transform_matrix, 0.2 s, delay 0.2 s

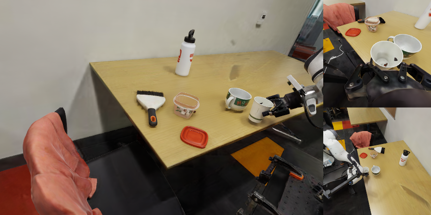R 348 -420 80, 69 42 -59, 52 -86 -1, 78. Camera 257 552 544, 47 -69 -55, -75 -64 16
matrix: 0.511 0.518 0.686 0.348 0.301 -0.855 0.422 -0.420 0.805 -0.009 -0.593 0.080; gripper: 0.078

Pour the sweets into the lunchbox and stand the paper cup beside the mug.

matrix: 0.521 0.501 0.691 0.359 0.300 -0.866 0.401 -0.428 0.799 -0.002 -0.601 0.062
